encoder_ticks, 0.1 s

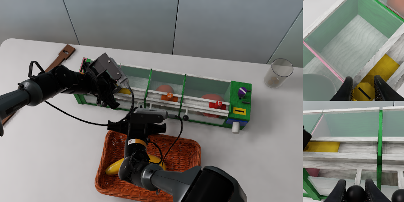R joints 65 130 -68 75 -50 -29, 365 53 93, 88 17 -44, 11 -98 -14, 18. L joints -14 110 -64 -42 22 67, 421 124 121, 39 -44 -81, -74 -67 0, 17. Camera 20 -35 939, 41 5 -91, 12 -99 0
2789,3527,1279,2907,1479,1721,18,1889,3300,1318,1574,2302,2811,17

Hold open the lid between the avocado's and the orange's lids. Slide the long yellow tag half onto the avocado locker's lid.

2789,3527,1279,2907,1479,1721,11,1896,3294,1326,1562,2302,2830,10
